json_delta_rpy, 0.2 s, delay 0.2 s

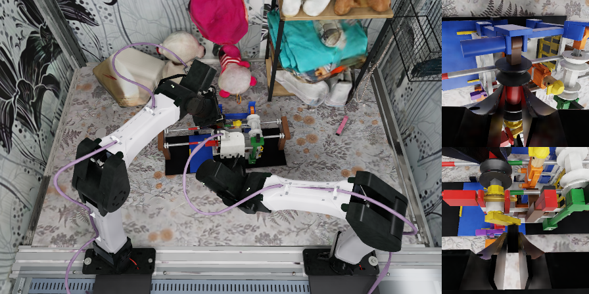R 261 -4 146, 91 7 -40, 8 -100 1, 14. L 366 28 165, 41 -33 -85, 7 -92 39, 19. Camera -157 -10 963, 49 3 -87, 1 -100 -3

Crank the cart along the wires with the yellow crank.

{"right": {"position": {"x": 0.6, "y": 0.1, "z": 0.5}, "grip": 0.08}, "left": {"position": {"x": 0.4, "y": -0.3, "z": -0.3}, "grip": 0.00}}
